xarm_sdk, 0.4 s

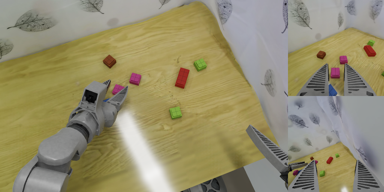R 291 -253 220, 92 1 -39, -13 -94 -32, 119. L 565 61 67, 62 -49 -62, -62 -78 1, 49. Camera 234 78 831, 34 -11 -93, -30 -95 0
right.set_servo_cartesian([290.8, -253.2, 219.8, -140.5, -59.5, -43.1])
right.set_gripper_position(841)
left.set_servo_cartesian([565.1, 60.5, 67.0, 179.3, -52.0, -37.8])
left.set_gripper_position(344)

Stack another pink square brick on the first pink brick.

right.set_gripper_position(840)
left.set_servo_cartesian([567.3, 61.9, 59.9, 179.8, -52.1, -38.3])
left.set_gripper_position(350)
